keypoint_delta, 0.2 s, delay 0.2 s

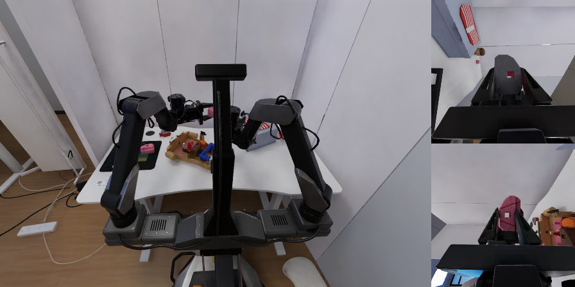R 13 396 766, -23 0 97, 0 100 0, 33. L -8 401 791, 93 0 37, 0 -100 1, 49. Camera 673, 0 61 80, 100 0 0

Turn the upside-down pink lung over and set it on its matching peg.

R500500500500512500500490500 L498499500500488499500510499
